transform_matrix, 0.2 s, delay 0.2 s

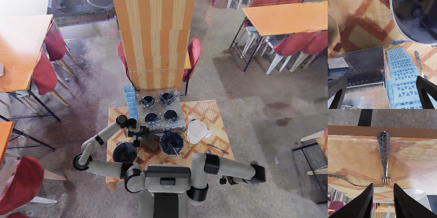R 179 -387 63, 53 10 -84, -18 98 0, 26. L 307 188 268, 1 1 -100, -2 100 1, 89. Camera -121 23 1398, 50 0 -87, 4 -100 2
right matrix: -0.829 -0.184 0.528 0.179 -0.155 0.983 0.098 -0.387 -0.537 -0.001 -0.844 0.063; gripper: 0.026
left matrix: -1.000 -0.020 0.008 0.307 -0.020 1.000 0.006 0.188 -0.008 0.006 -1.000 0.268; gripper: 0.089

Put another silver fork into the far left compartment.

right matrix: -0.829 -0.195 0.524 0.177 -0.166 0.981 0.103 -0.387 -0.534 -0.002 -0.846 0.057; gripper: 0.027
left gripper: 0.090
